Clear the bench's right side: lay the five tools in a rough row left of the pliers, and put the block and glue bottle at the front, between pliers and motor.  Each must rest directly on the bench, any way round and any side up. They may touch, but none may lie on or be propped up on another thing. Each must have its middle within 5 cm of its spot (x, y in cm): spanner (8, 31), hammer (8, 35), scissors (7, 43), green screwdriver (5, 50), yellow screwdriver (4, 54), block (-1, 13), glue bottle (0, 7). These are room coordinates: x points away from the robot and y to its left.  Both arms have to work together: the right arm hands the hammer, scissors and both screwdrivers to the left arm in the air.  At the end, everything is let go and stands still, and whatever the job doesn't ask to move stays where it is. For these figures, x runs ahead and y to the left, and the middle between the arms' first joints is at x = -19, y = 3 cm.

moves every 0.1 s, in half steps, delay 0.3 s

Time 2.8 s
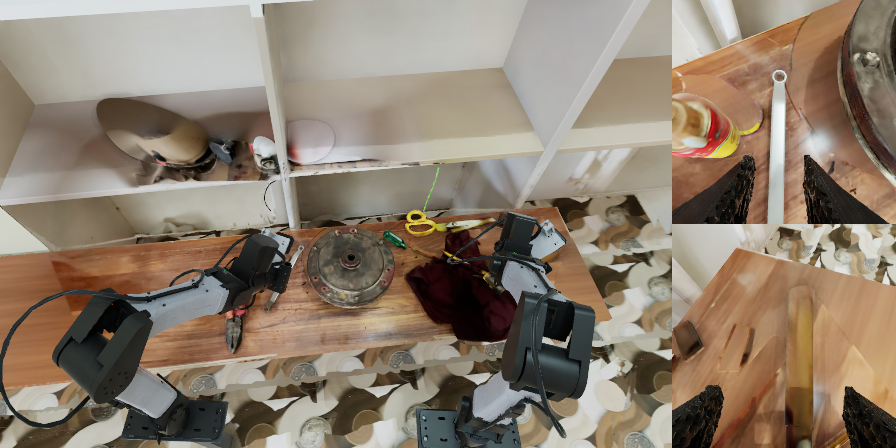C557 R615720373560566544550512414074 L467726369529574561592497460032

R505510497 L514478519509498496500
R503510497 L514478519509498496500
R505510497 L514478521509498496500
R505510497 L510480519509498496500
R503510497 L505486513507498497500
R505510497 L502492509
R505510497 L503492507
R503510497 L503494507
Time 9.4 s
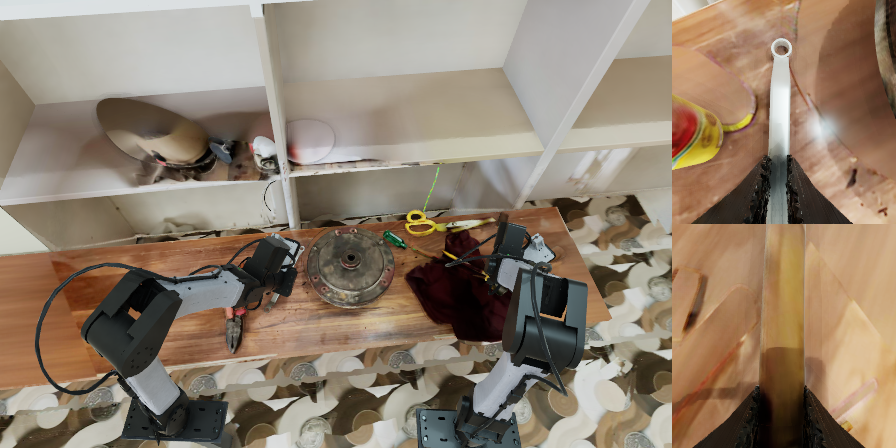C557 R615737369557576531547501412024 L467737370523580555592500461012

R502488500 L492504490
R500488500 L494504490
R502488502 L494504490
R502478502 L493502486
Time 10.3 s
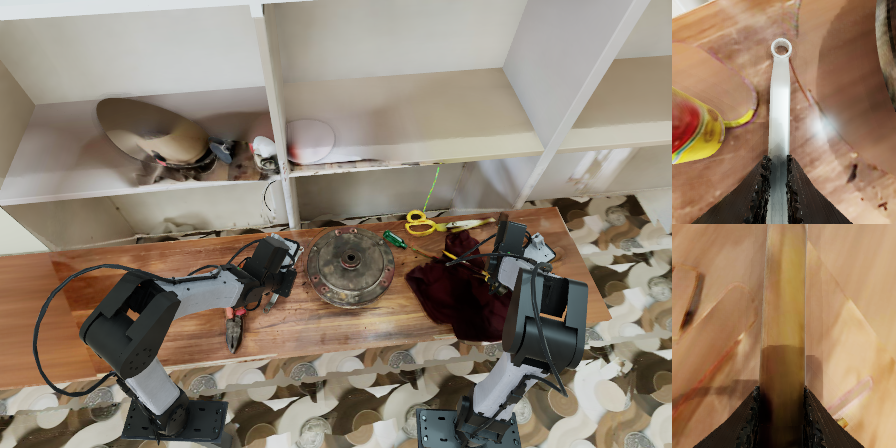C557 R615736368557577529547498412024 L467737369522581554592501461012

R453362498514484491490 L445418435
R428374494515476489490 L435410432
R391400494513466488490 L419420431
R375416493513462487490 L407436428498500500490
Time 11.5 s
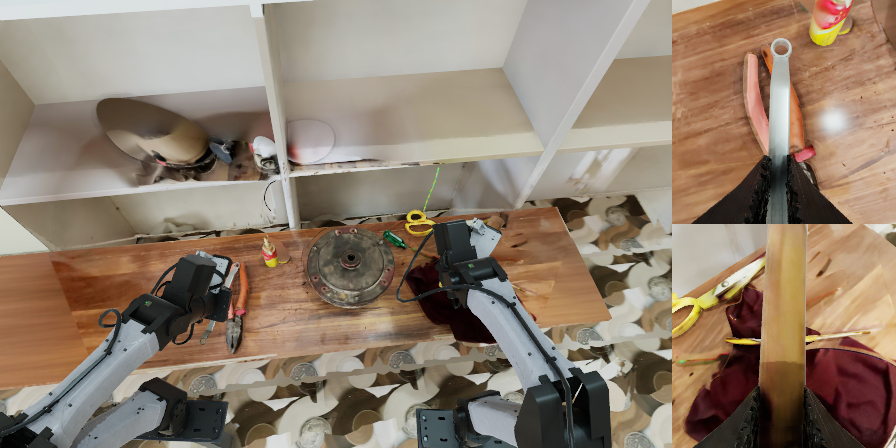C557 R571705359542573554582495444024 L434716345510583555598502480012

R366424505528470492490 L464544570524472493490
R363434509526470491490 L474542572526484493490
R361448510523470491490 L486532564528492494490
R359452510522470493490 L497520559528498496490
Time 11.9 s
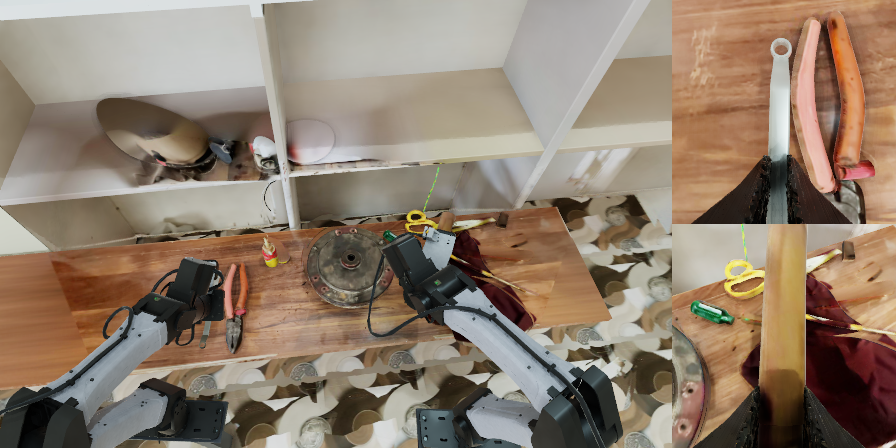C557 R548700355531569565593491465024 L425728347496587550600504502012

R355450509524468495490 L507506551526504495490
R351446508524466495490 L506506538519504496490
R346446509524464495490 L504504528515504497490
R342444512525462497490 L505502522511504498490
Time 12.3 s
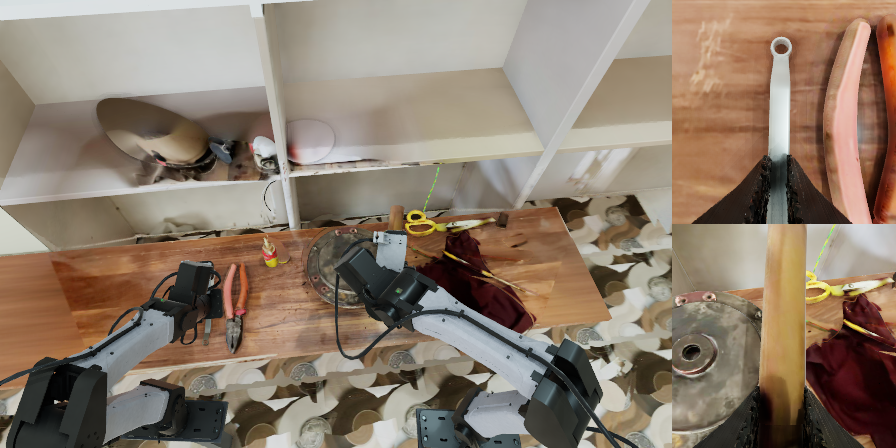C557 R525696353519566573598487486024 L421736352493585553599502510012

R351454508523464499490 L505500515509506498490
R362462503519464498490 L505498513508506500490
R385482491513468497490 L505498513508506500490
R401498482507470495490 L505500513508506500490
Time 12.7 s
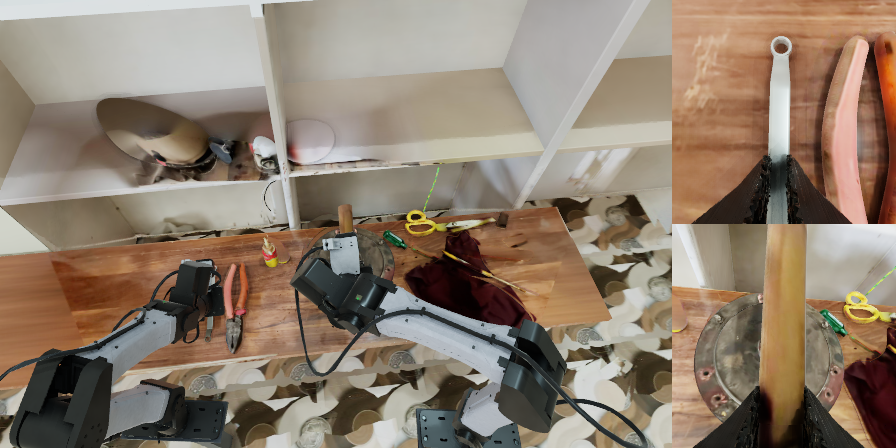C557 R503694351506563577598481508024 L421737354493582556599501510012

R424520471499474494490 L505500513508504500490
R438534464493476492490 L505498513509504498490
R451536463493480494490 L505498513507504497490
R461536465492482492490 L506498511506504499490
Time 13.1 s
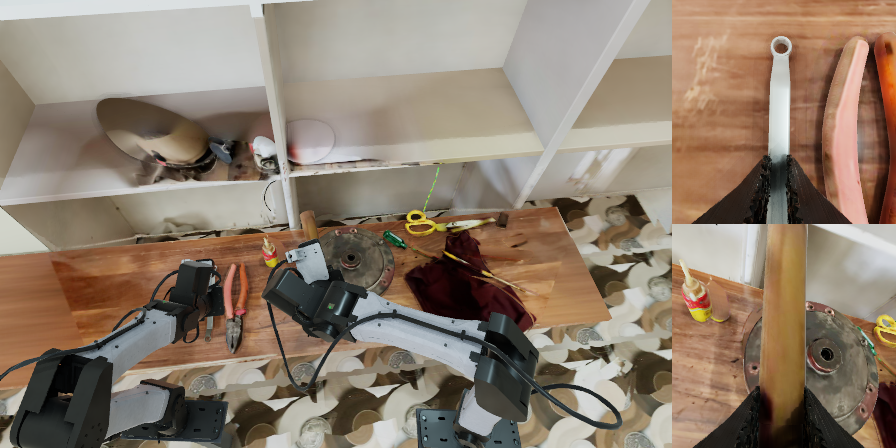C557 R490696348498564577593474524024 L421737354493582556599501510012

R469530473495488495490 L505498513506504499490
R476528480497490495490 L505498513506504499490
R480518487500494498490 L505498513507504497490
R481510492 L505498513507504497490
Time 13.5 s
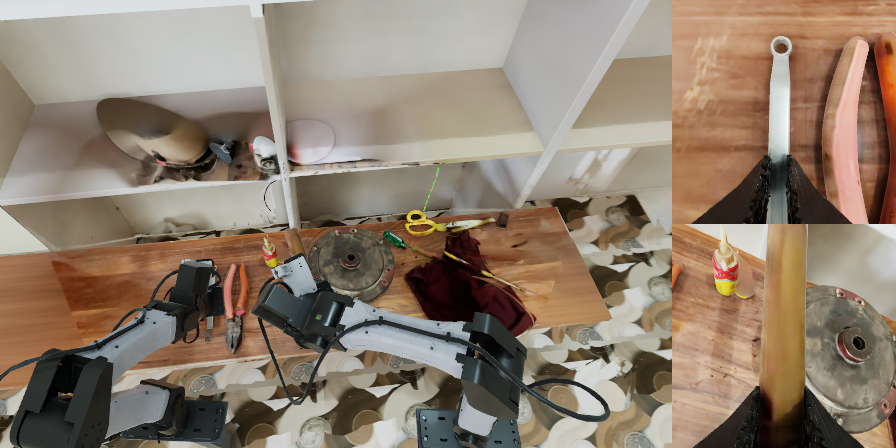C557 R485702343495569573589470534024 L421737354493582556599501510012

R483508494 L505498513507504497490
R482506496 L505498513506504499490
R482506496 L505498513506504499490
R482506496 L506498511506504499490
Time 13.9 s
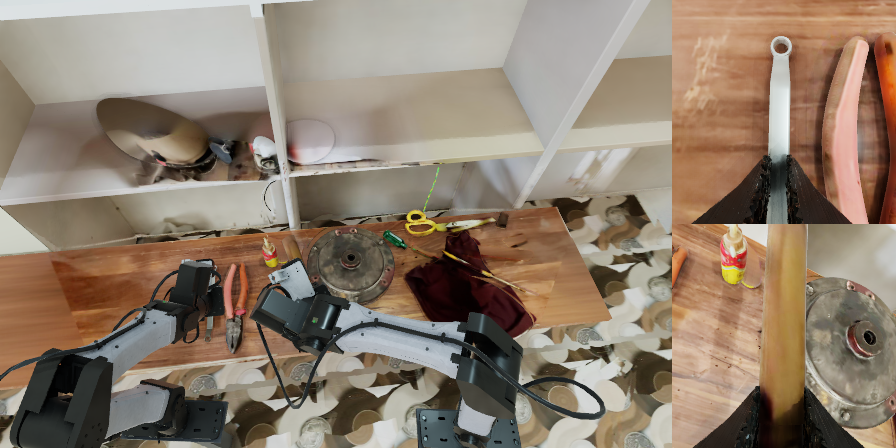C557 R484704341495570571588469537024 L421737354493582556599501510012

R482504496 L506498511506504499490
R482504496 L506498510506504499490
R482504496 L504498509506504499490
R482504496 L504498509506504499490
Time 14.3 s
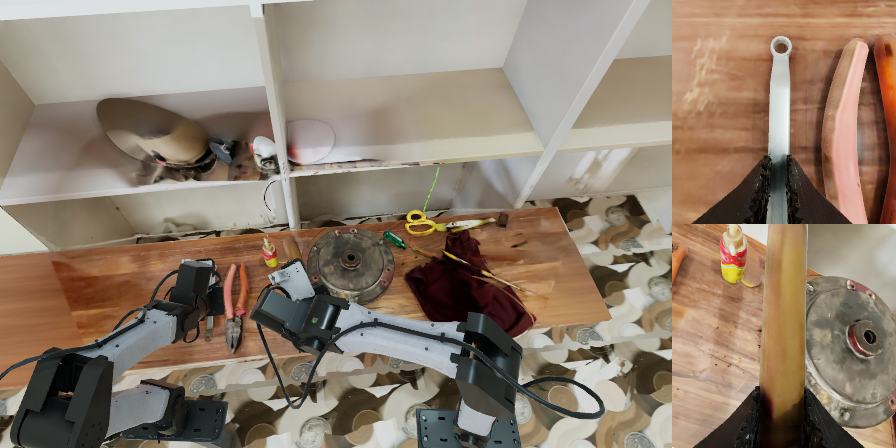C557 R484704341495570571588469537024 L421737355493582557599501510012

R482504496 L504498509506504499490
R484504499 L504498509506504499490
R487500501 L504498509506504499490
R493496505 L504498509506504499490
R495496505 L504496509
R495496505 L503496507
R495496505 L503496507
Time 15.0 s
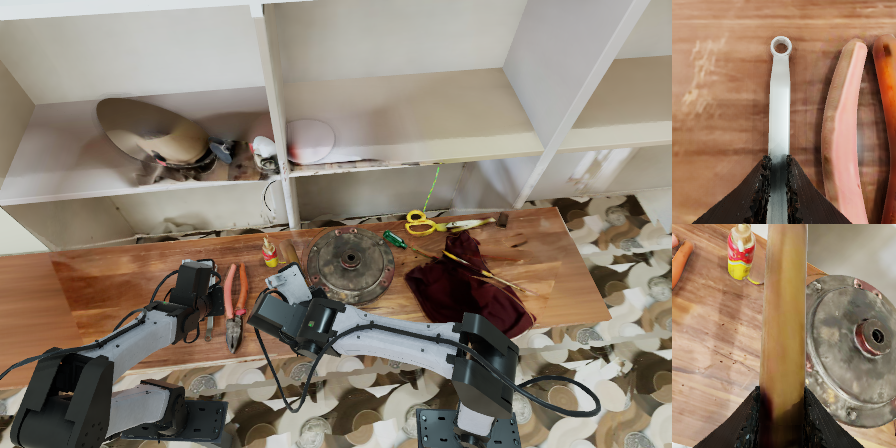C557 R483705340494571571587468538024 L421737355494581558600501509012

R495496505 L503496507
R495496505 L503496507
R497496505 L503496507
R497496503 L503496507
